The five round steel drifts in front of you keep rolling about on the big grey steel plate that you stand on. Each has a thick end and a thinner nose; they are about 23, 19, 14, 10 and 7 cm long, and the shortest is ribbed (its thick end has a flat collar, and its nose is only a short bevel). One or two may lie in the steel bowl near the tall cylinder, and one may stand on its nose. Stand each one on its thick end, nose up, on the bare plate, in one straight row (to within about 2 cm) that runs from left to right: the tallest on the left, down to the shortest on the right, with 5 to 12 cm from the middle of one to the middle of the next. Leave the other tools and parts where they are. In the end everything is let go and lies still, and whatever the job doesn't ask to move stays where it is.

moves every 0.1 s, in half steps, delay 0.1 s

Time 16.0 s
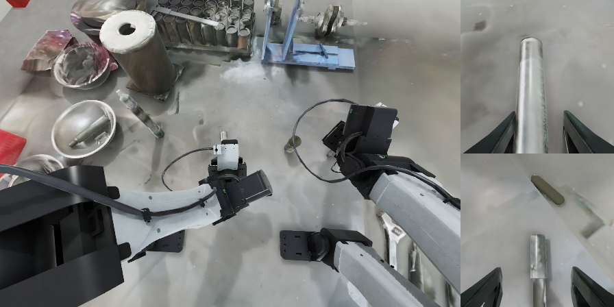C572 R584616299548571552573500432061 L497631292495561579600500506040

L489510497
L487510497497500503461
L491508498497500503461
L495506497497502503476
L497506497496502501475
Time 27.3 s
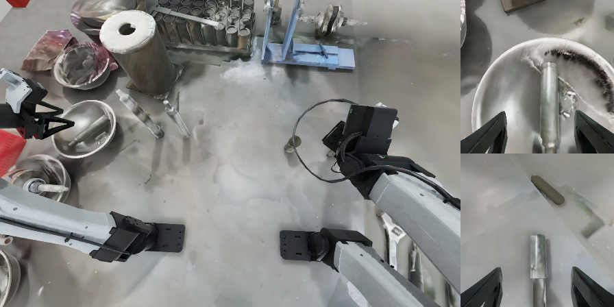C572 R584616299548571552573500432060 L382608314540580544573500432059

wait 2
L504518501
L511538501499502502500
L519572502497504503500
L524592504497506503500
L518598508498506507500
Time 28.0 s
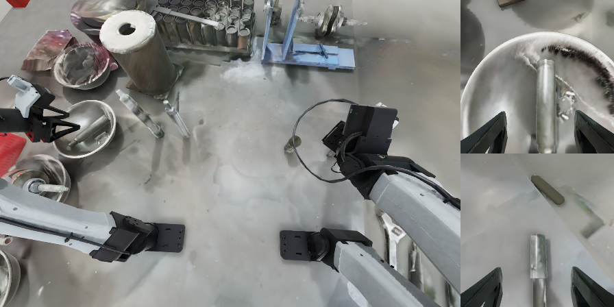C572 R584616299548571552573500432060 L384614313542580543573499432059

L513598511498506509500
L505584511498504509500
L500570508498502507500
L497546505498502507479
L499532502498500507479
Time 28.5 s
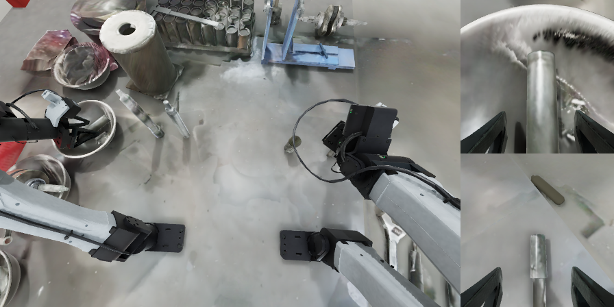C572 R584616299548571552573500432060 L387627315542580543571500430055

L501524498495500505488
L503524497495502503500
L503520497495502503500
L505520495494502501500
L505518495494502501461
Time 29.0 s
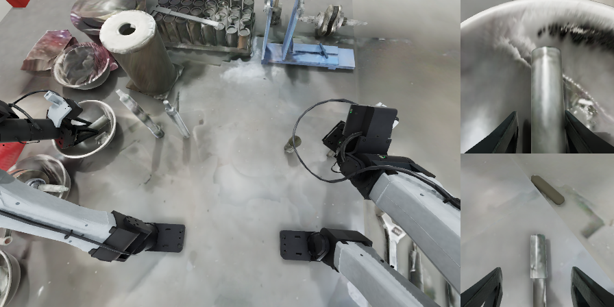C572 R584616299548571552573500432060 L386628315541580543572501430039

L503516495494500501461
L499510496496500501475
L499510496496500501475
L499510496496500501475
L499492496
L499474496
L502434493498502507490
L504394491498506509490
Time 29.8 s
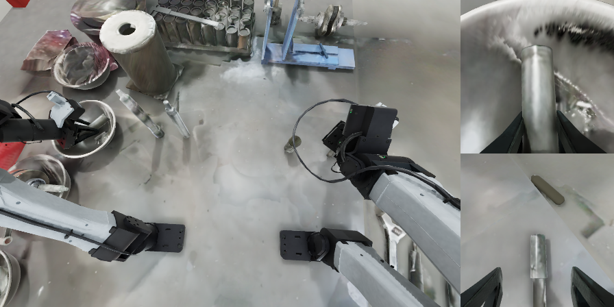C572 R584616299548571552573500432060 L387629315541581542571501430026

L527366467499514523490
L550336451506522533490
L580334433512530542490
L602354419511534545490
L612394413509536543490
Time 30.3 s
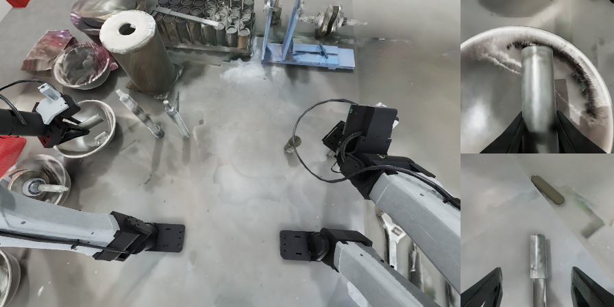C572 R584616299548571552573500432060 L394613307529590534563509423026

L612422411506536542490
L611436417507536546490
L611440425508536548490
L610446436508536550490
L604454444508532550490
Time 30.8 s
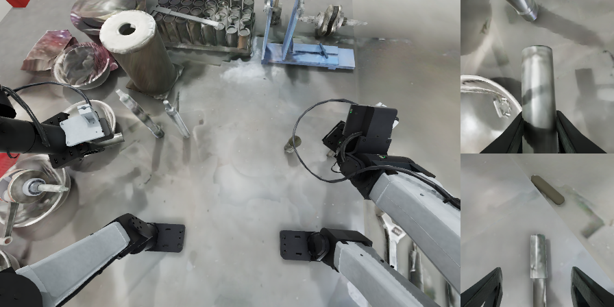C572 R584616299548571552573500432060 L419602289510596527536522409026

L590464457507524546490
L578470466509518543490
L565474480510512541490
L557476488512508538490
L555476499514506540490
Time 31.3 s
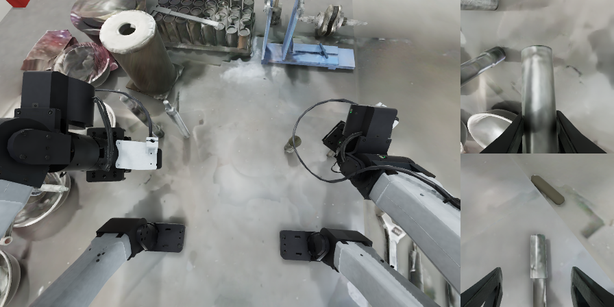C572 R584616299548571552573500432060 L441600281490596526499526404026

L558478508516506541490
L567478529516512548490
L572474548521516551490
L574466576526520553490
L575464595527524551490
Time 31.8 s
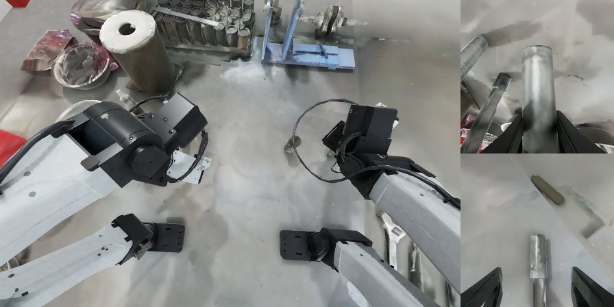C572 R584616299548571552573500432060 L457603280468591526473518405026

L568466611527530551490
L565466622525534552490
L563468622522540554490
L563468621518544557490
L554464592516538550490
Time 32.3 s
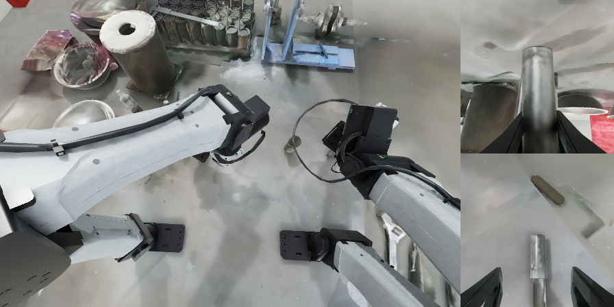C572 R584616299548571552573500432060 L475608300445573541446507416026

L543460566514532542490
L520450538513522528490
L506444525513514518490
L495442520511508512490
L494444518513506509490
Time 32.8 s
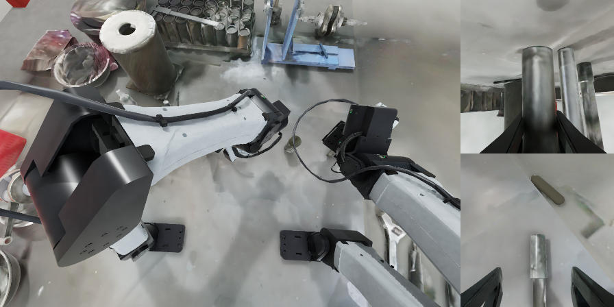C572 R584616299548571552573500432060 L482611308441562551434498425026

L494446516512504507490
L494448516510504508490
L493452514510504506490
L494462508507502504490
L492474502
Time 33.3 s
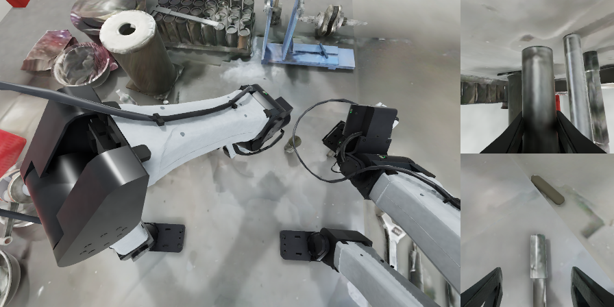C572 R584616299548571552573500432060 L483607310440559554432498427026

L496482499
L498492500
hold
hold
hold
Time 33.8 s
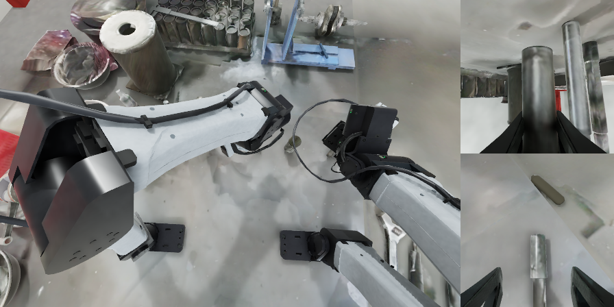C572 R584616299548571552573500432060 L482604310439557555432498427026

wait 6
L500520498
L499538494
L496564493
L493586487
L495586489
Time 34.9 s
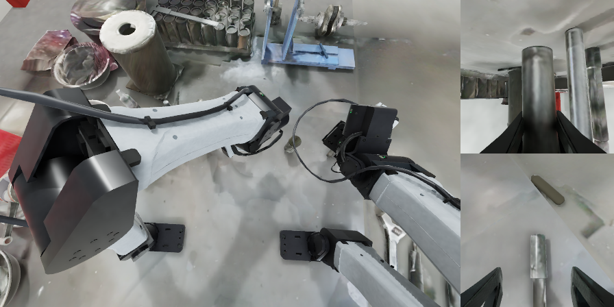C572 R584616299548571552573500432060 L482607310440557556432500427026

L498582492
L501570494
L501560494
L498556492
L498554490495500503490
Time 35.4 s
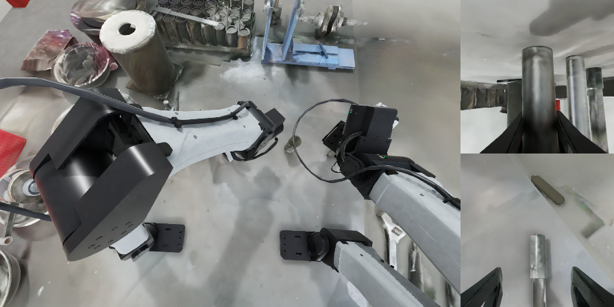C572 R584616299548571552573500432060 L482616310441557557432502427026

L495546489493500506490
L493538487493500506490
L493532487493500506535
L492530485493500506535
L490530486493500506529
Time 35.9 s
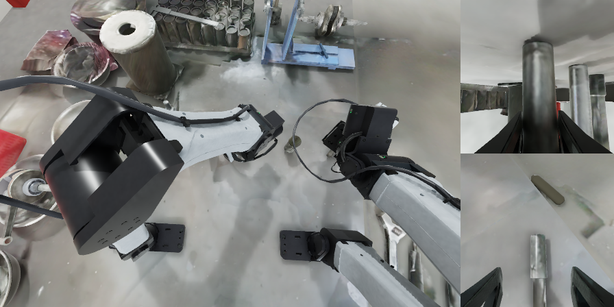C572 R584616299548571552573500432060 L482618311441557557432503427044

L492534483491500504500
L494534483490500502500
L497530486492500502500
L500520492494500499500
L513496485
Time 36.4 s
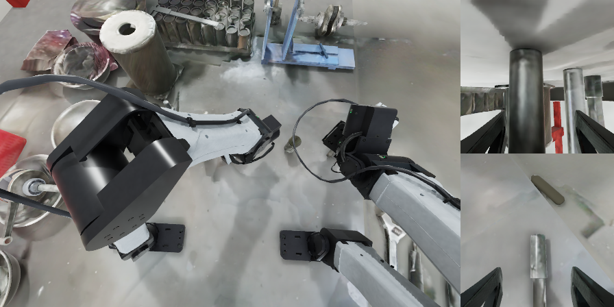C572 R584616299548571552573500432060 L480621310439556556432499427059

L523474476
L543444456501494494500
L556420441505486488500
L538404427515468476500
L506404414519450467500
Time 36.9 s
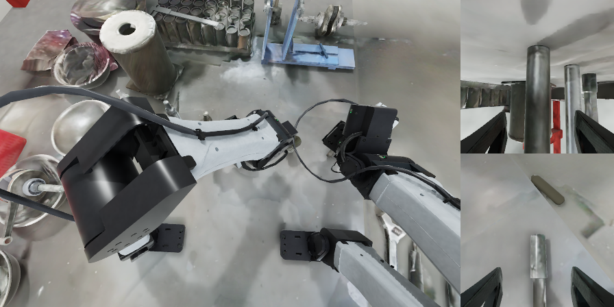C572 R584616299548571552573500432060 L490615304442558558433506426059

L459408415521436460500
L431402422529426452500
L412400435536424444500
L400410444538424443500
L386428456534422444500
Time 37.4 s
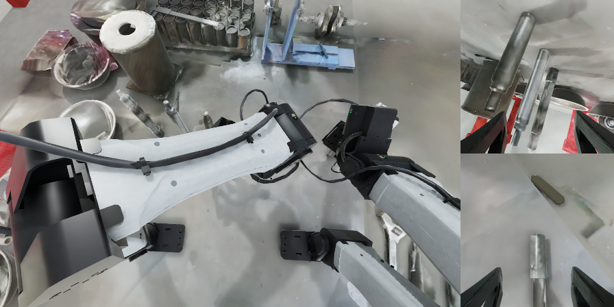C572 R584616299548571552573500432060 L485599292442566548468535412059

L385440469534424446500
L386448479536426444500
L389452486536428444500
L394456495538430443500
L401460506539432443500
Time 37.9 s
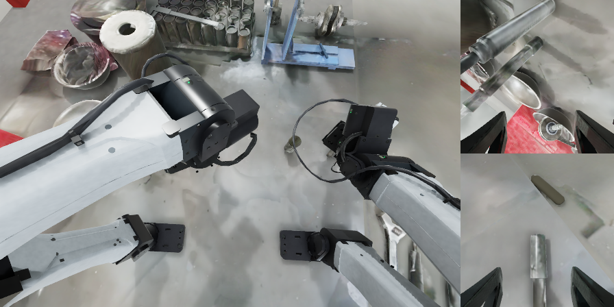C572 R584616299548571552573500432060 L462588287446576537526556422059

L407468517540436445507
L413470523540440445507
L421474532540444445510
L427476539540448445507
L431480548542450446512
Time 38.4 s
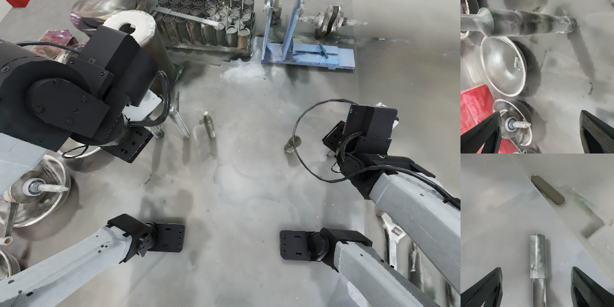C572 R584616299548571552573500432060 L439582289456584532575554461070

L435482555544452446509
L439486562548452445514
L441488568550452444510
L445498571553452446512
L445510571555450447508
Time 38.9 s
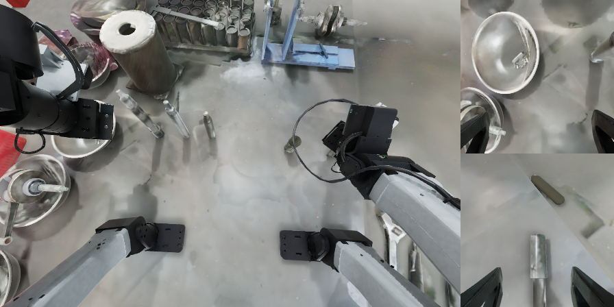C572 R584616299548571552573500432060 L421582295469589534595530509091

L461516561547460456505
L472512552543470465500
L488494544535484481500
L496484536529494491500
L499476531522498497500
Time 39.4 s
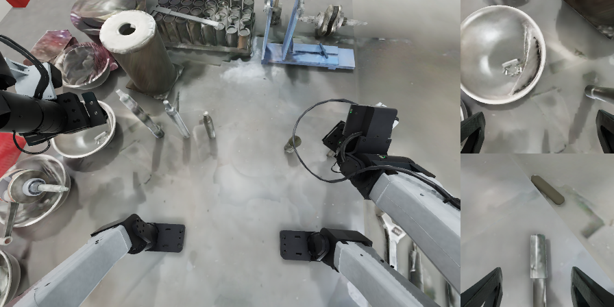C572 R584616299548571552573500432060 L414589300479588542593505537097

L498474525518500500500
L497476521516500500500
L497476519515502502500
L498478515513502503500
L496482509511502501500
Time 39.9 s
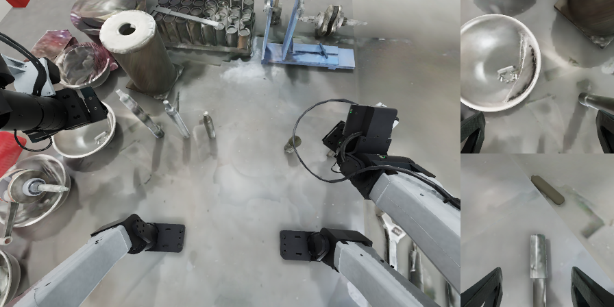C572 R584616299548571552573500432060 L414588303480587546593501537097

L497486505507500502500
L498492500
hold
hold
hold
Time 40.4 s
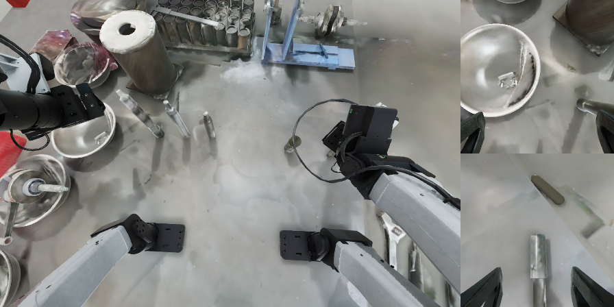C572 R584616299548571552573501432060 L414586304480584550593500538097

R503514503
R505528505
R510554508500498500500
R513574509498496499500
R514572513
R513556519506496499500
R510532524512496499500
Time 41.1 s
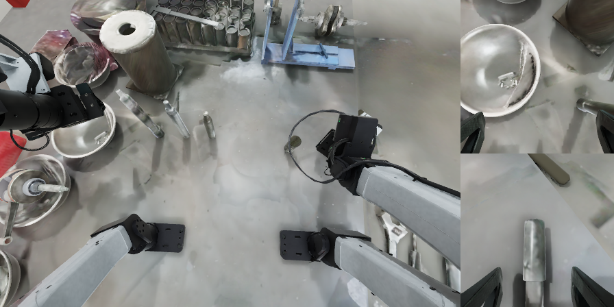C572 R585629298547573549574497433060 L414586304480584550593500538097

R508518525512498499500
R507506519510498500474
R505502513508500500474
R505502505504500501486
R504506499
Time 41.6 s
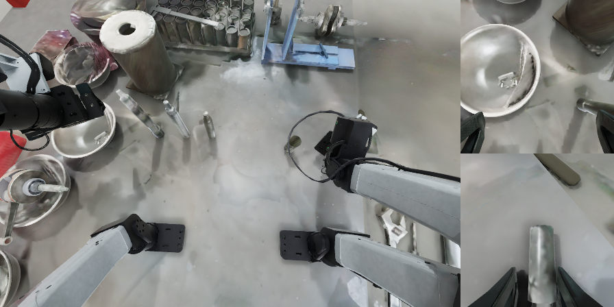C572 R585632301547571553575500433035 L414586304480584550593500538097

R503508495
R503510495
R503508495498500500465
R501506498498498500465
R500502500500498500480
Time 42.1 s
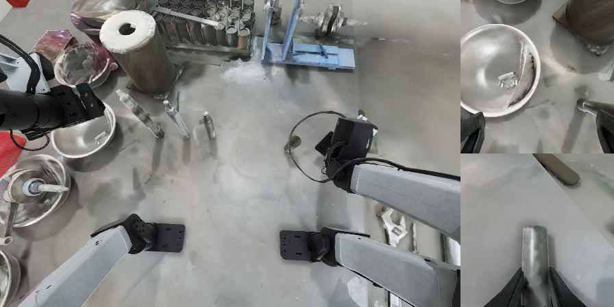C572 R586632301547571553574500433021 L414586304480584550593500538097

R500502498500500500479
R500502498498500500479
R500486498
R500470500
R493450506492502508490
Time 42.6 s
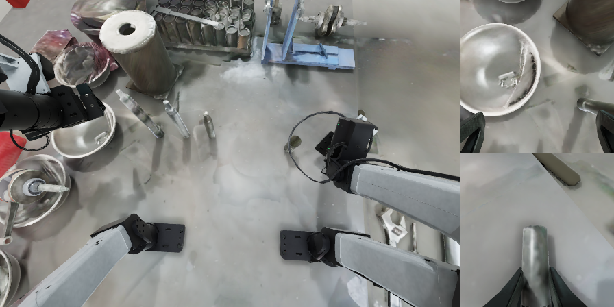C572 R586632301547571553575500434022 L414586304480584549593500538097

R488430517488504517490
R469416541482508527490
R450418547478512536490
R426436541468514545490
R404458530459514549490
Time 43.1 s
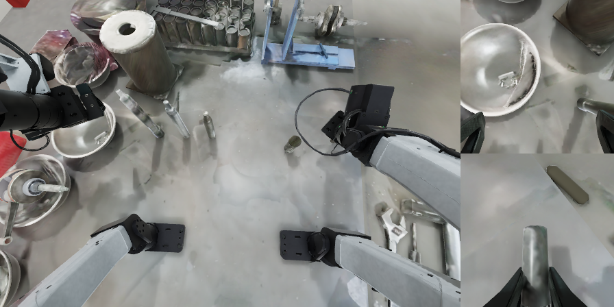C572 R582619309538580546573505432022 L414586304480584549593500538097

R390470515451514553490
R383468508451516553490
R374464498452518555490
R366464492450518556490
R356468478446518559490
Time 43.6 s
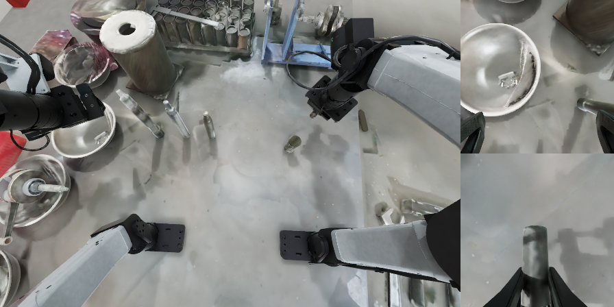C572 R562612320511597524567510427022 L414586304480584549593500538097

R350472467443518561490
R343476450441518562490
R341476438439518562490
R340480426439518562490
R339480422440518564490
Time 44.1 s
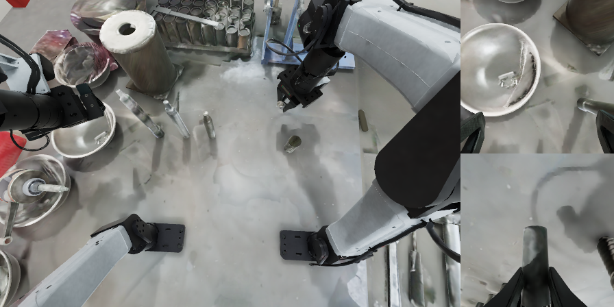C572 R535611320477597496558511419022 L414586304480584549593500538097

R345482423442518564490
R350482426445516563490
R377480442453514553490
R402480454459512543490
R438478472470510530490
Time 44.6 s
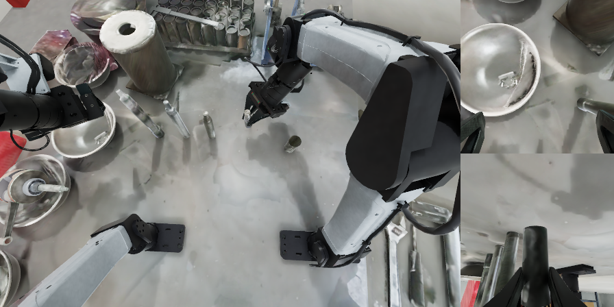C572 R510613311446580474550506413022 L414586304480584549593500538097

R462476479478508520490
R475474481484506512490
R481476480486504510490
R483478480487502507490
R483478480487502507490
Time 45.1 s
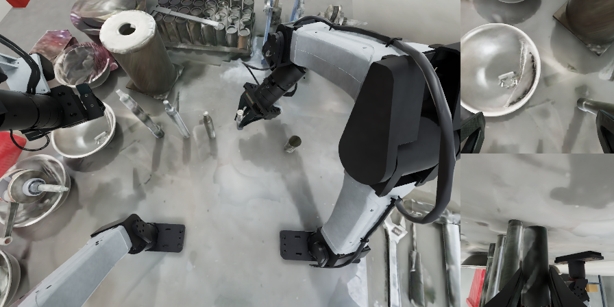C572 R506612310439574472546504412022 L414586304480584549593500538097

R487480481489502505490
R490484484491500504490
R495488489494500501490
R499490496
R500494500
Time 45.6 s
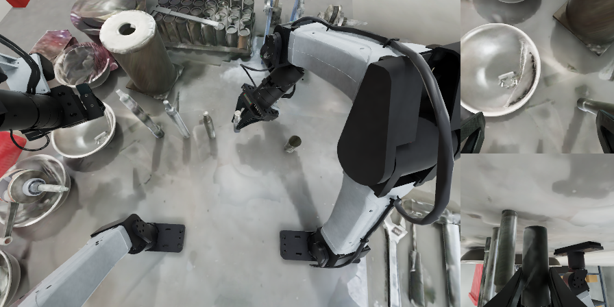C572 R504611307437571468546500411022 L414586304480584549593500538097

R501494504
R501496504
R501498504
hold
hold
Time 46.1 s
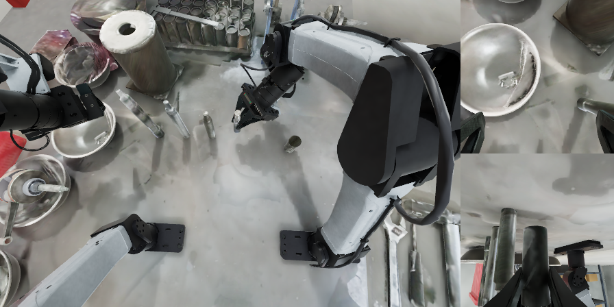C572 R504610307437571468546500411022 L414586304480584549593500538097

hold
R504522499
R505544495
R505566495
R507580494
R504572501
R503568505
R503562503
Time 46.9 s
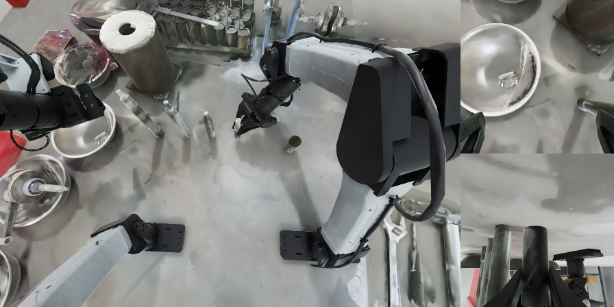C572 R504618306437571468546500411022 L414586304480584549593500538097

R505558503
R506546499
R506538499
R505530497498500499539
R505528497498500499539
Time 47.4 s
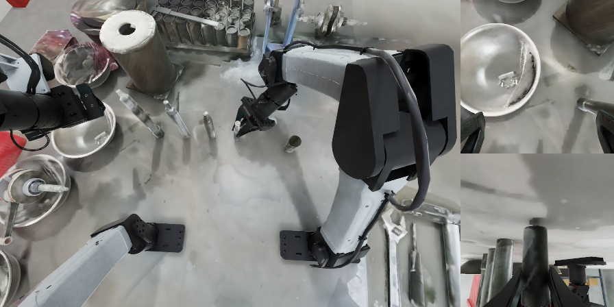C572 R504623307437571469546502411022 L414586304480584549593500538097

R507528494498500499532
R507530496
R507528496
R508522498
R506514499
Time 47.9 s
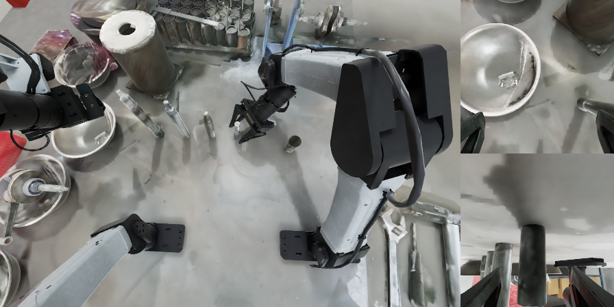C572 R504625306436570468545501411060 L414586304480584549593500538097

R516488504
R525466510
R551436516501502496500
R578410522501508494500
R612400501500514492500
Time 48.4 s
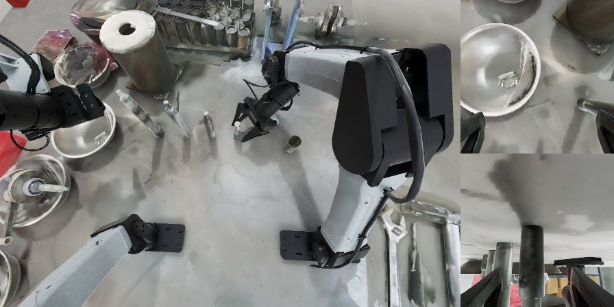C572 R508622308436570469545501411060 L414586304480584549593500538097

R634396475501518489500
R649404451501520489500
R654422437501520487500
R647458435499518488500
R641486436499516488500
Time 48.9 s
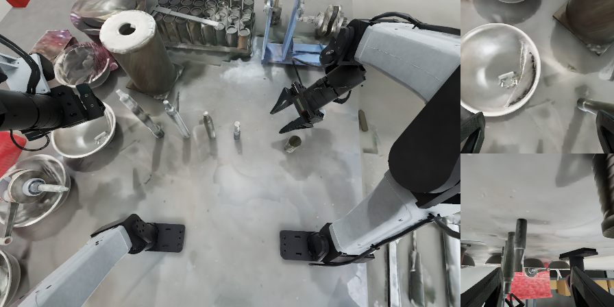C572 R535608307434573483528502404060 L414586304480584549593500538097

R604504447500508490500
R574510459500502492500
R537500474502496491500
R512492483502494493500
R503488489503496495500
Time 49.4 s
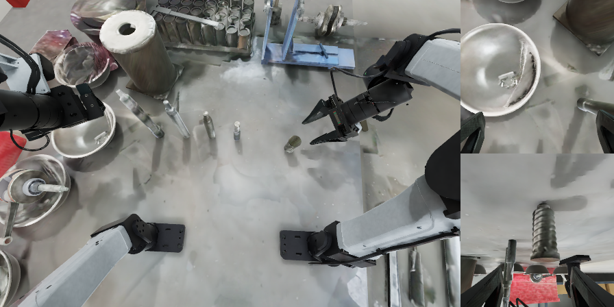C572 R554611301435575488519500402060 L414586304480584549593500538097

R501486489
R502486491
R502484493
R503486495
R501488496
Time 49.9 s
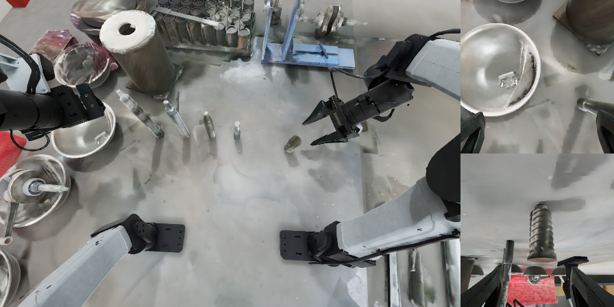C572 R554611300436576487520501402060 L414586304480584549593500538097

R501494494
R499498494
R499498496
hold
hold
